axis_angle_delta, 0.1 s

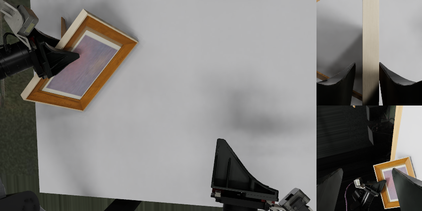R 313 -154 266, 96 -8 -28, -27 7 -96, 80. L 496 196 153, 38 -70 -60, -61 -68 40, 35. Camera 454 -188 864, -11 25 -96, -2 -97 -25

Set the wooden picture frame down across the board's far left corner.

right position: 0.0 0.0 0.0
left position: 0.2 0.5 1.2; rotation: 0.66 -0.72 0.21 2.2; gripper: 3.6
